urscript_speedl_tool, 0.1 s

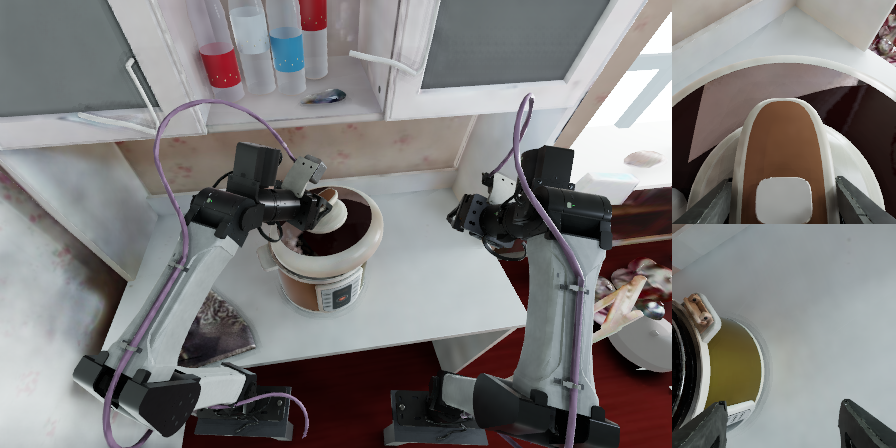R 260 460 380, -18 78 61, 91 36 -19, 50. L -35 453 424, 60 57 56, 75 -14 -65, 42. Camera 823, 0 78 63, 100 0 0

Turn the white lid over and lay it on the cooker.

speedl(in_tool([0.000, 0.000, 0.000, 0.00, 0.00, 0.00]), a=5) # right
rq_move(114) # right
speedl(in_tool([-0.021, -0.013, 0.017, 0.11, -0.03, 0.11]), a=5) # left
rq_move(255) # left
